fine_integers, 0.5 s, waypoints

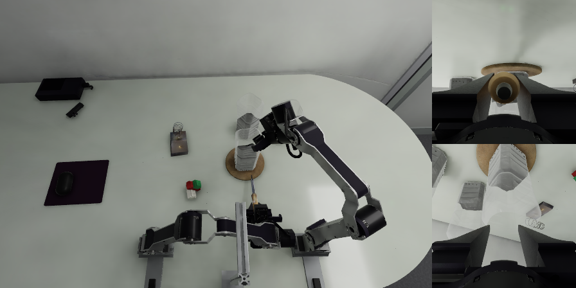R 334 -102 263, 46 37 -80, -62 79 1, 44. L 142 -95 62, 79 1 -61, -1 100 0, 24. Camera -127 41 989, 51 2 -86, 0 -100 -2
33397,-10194,26324,-8244,23893,2785,4381,14163,-9492,6219,-82,22276,55,2446

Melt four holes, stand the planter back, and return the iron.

32333,-9694,26155,-15149,20956,4885,4421,14142,-9496,6200,-84,22287,56,0
